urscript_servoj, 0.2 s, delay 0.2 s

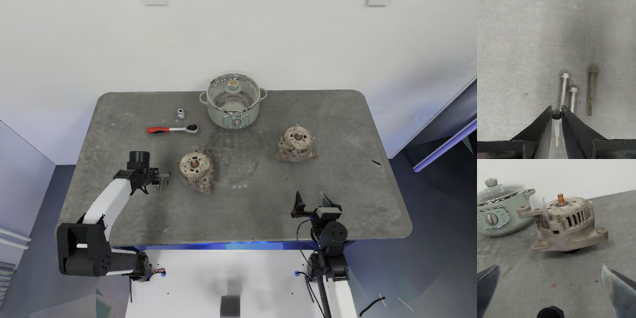R joints 5 0 6 -14 -3 14, 233 -275 155, 98 13 -17, 8 -97 -25, 88. L joints -2 80 49 -30 -6 -6, 334 308 80, 46 8 -88, 12 -99 -3, 8. Camera -107 -16 979, 50 -1 -86, 0 -100 1
servoj([0.0873, 0.0062, 0.1069, -0.2363, -0.0487, 0.2373]) # right
rq_move(0) # right
servoj([-0.0406, 1.3913, 0.8550, -0.5171, -0.1045, -0.1132]) # left
rq_move(231) # left

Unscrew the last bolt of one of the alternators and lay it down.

servoj([0.0316, 1.6304, 0.9979, -0.5199, -0.0187, 0.0003]) # left
rq_move(255) # left
